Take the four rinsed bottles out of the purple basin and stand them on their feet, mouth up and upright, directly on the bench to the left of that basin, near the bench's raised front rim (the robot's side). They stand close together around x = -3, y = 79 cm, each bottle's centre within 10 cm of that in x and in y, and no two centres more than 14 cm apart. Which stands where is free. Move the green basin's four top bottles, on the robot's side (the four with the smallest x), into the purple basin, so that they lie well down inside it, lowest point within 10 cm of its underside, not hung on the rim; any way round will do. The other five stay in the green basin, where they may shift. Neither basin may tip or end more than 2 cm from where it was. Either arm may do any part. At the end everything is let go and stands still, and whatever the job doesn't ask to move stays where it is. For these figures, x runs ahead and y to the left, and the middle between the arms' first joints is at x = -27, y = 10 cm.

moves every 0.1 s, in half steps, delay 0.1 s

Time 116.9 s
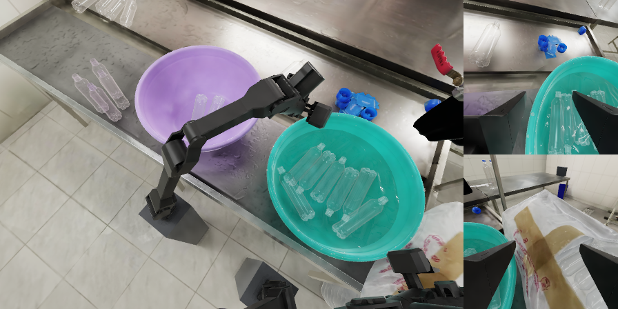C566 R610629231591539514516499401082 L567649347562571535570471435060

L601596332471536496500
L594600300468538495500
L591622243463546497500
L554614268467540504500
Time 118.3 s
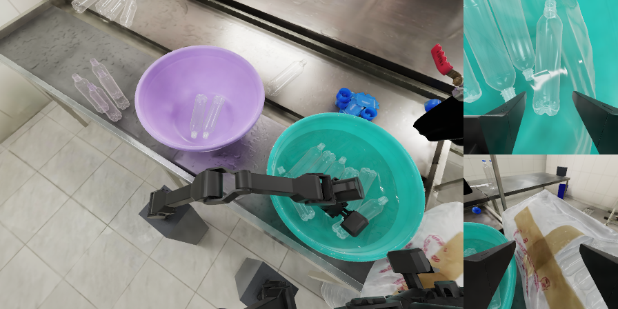C566 R610629231591539514516499401082 L595686276566572477538442428062

L519516495499510503500
L518516496501508502500
L516510498501506502500
L514512497
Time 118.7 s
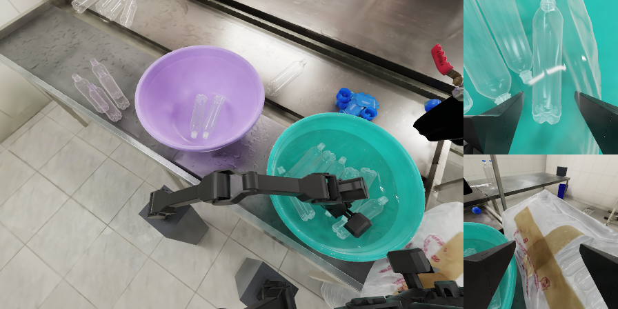C566 R610629231591539514516499401082 L598689275563573473535442426066

L512512493
L511512496
L509510496
L509508496
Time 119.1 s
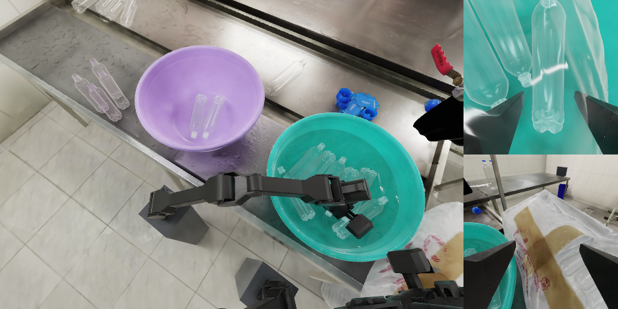C566 R610629231591539514516499401082 L600691274562573473534443426066

L509508496
L507506497
L506508498
L506508500
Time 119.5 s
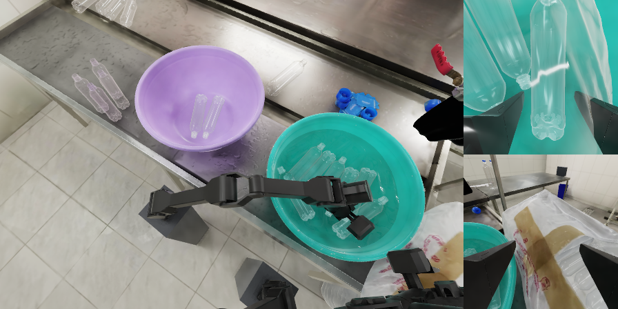C566 R610629231591539514516499401082 L602693274563573473534443425066

L507506497
L507506497
L507506495
L506508498
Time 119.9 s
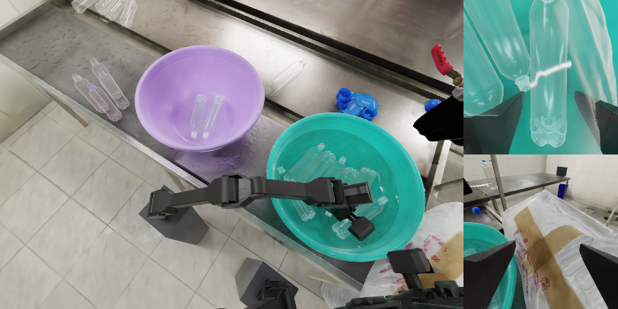C566 R610629231591539514516499401082 L603694273563573473534443425066

L506508500
L506508500
L507506497
L505504496
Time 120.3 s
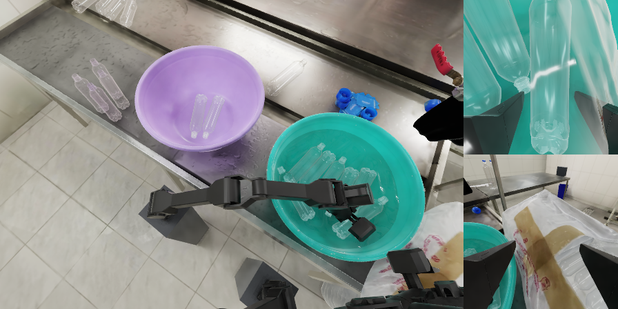C566 R610629231591539514516499401082 L604695273563573473534443425066

L502504499500500500495
L500502500500500500495
L500502500500500500492
L500500500500500500492
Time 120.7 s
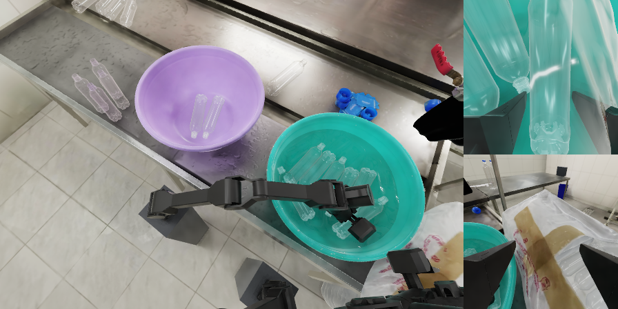C566 R610629231591539514516499401082 L604696272563573473534443425058

L500500500500500500492
L500500500500500500492
L500500500500500500495
L500500500500500500492
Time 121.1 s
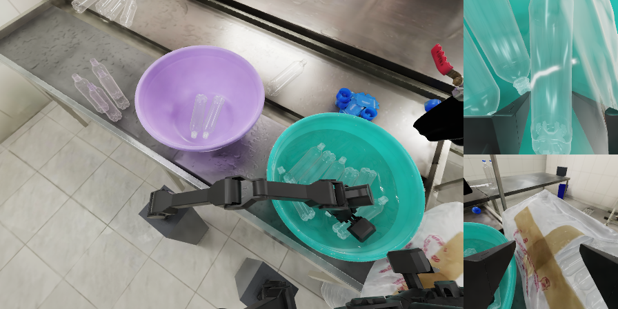C566 R610629231591539514516499401082 L604696273563573473534443425049

L500500500500500500495
L500500500500500500495
L500500500500500500506
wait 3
L500490517502498499500
L495464562506488498500
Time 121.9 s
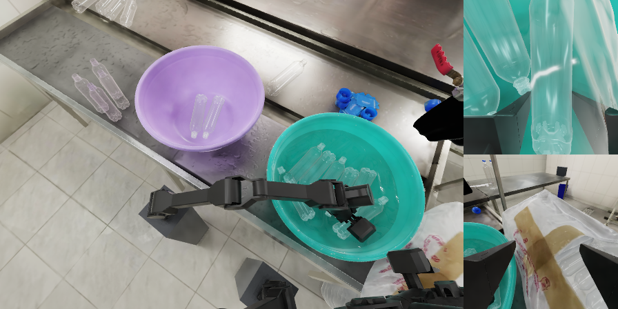C566 R610629231591539514516499401082 L604696273563573473534443425048

L484430622513476495500
L463398681521464492500
L431376720528456494500
L396360740530450495500
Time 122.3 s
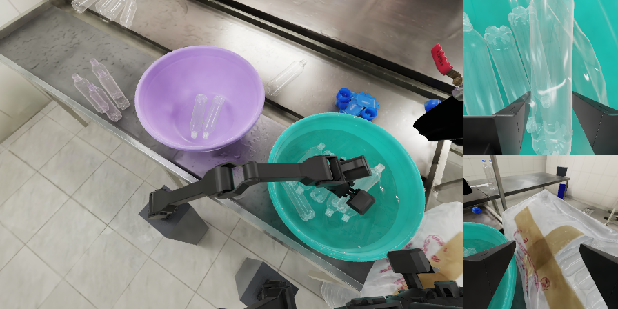C566 R610629231591539514516499401082 L600680299568573492545449427048

L354350747533444498500
L317350734535440502500
L284358710536438506500
L267372671533440509500
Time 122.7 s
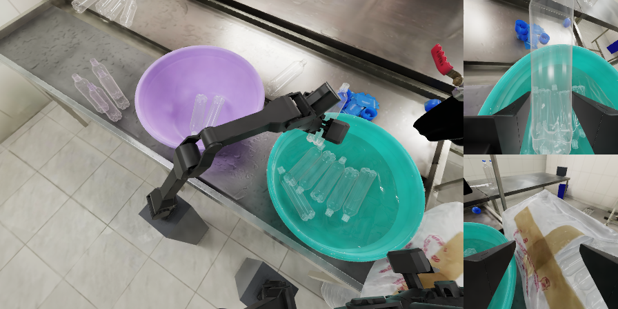C566 R610629231591539514516499401082 L570650347564569535571465439048

L264390629530444510500
L279406589523450511500
L311428554519458510500
L355450529514468508500
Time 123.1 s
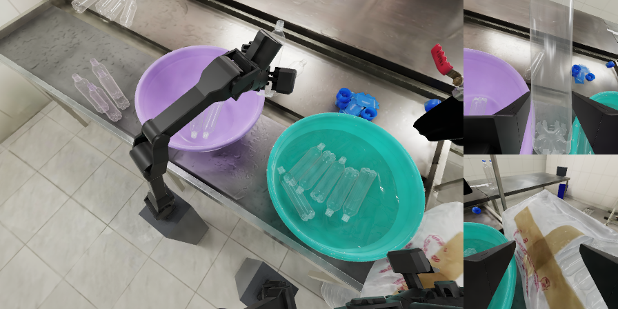C566 R610629231591539514516499401082 L526627372541561568591480464048

L413474513508480505500
L465492504503492503500
L494500500
hold
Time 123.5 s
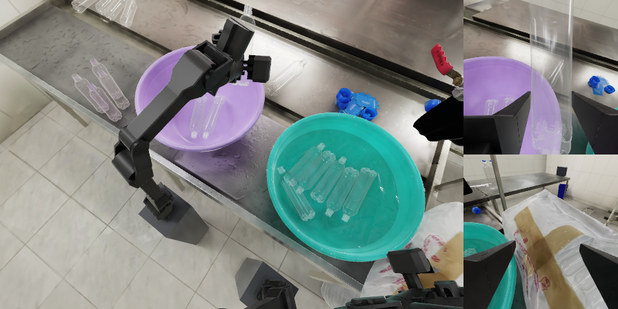C566 R610629231591539514516499401082 L510621375531559575595484474048

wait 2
L490522512496498508500
L458582541487494528500
L406662569473488553500
L353724575455486568500
